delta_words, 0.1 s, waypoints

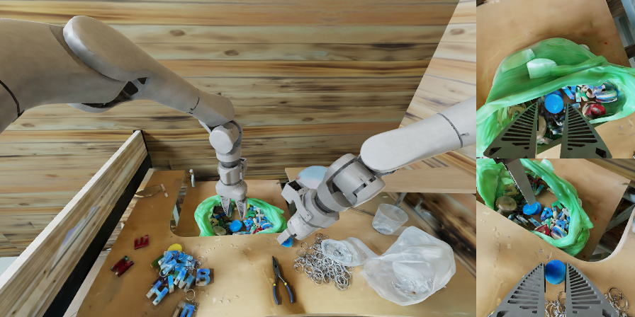R 151 545 385, -19 94 28, 84 1 55, 38. L -13 562 496, 5 100 4, 92 -3 -39, 50. Base. Camera 645, 0 54 84, 100 0 0

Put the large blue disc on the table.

R left 1 up 2 tipright 1 close 3 L right 9 down 8 near 1 open 1 B500500500
